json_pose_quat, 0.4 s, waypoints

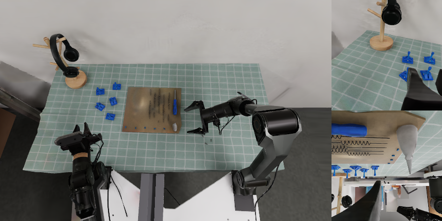R 240 -80 117, -10 81 -58, -99 -12 0, 99. L 169 355 206, 90 31 -31, 32 -95 -2, 26. Camera -39 16 910, 38 1 -92, 3 -100 0
{"right": {"position": [0.240, -0.080, 0.117], "rotation": [0.304, -0.663, 0.591, 0.344], "gripper": 0.099}, "left": {"position": [0.169, 0.355, 0.206], "rotation": [0.104, -0.798, -0.127, -0.580], "gripper": 0.026}}

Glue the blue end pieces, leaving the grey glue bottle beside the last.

{"right": {"position": [0.241, -0.081, 0.118], "rotation": [0.303, -0.664, 0.592, 0.342], "gripper": 0.100}, "left": {"rotation": [0.105, -0.799, -0.127, -0.578]}}
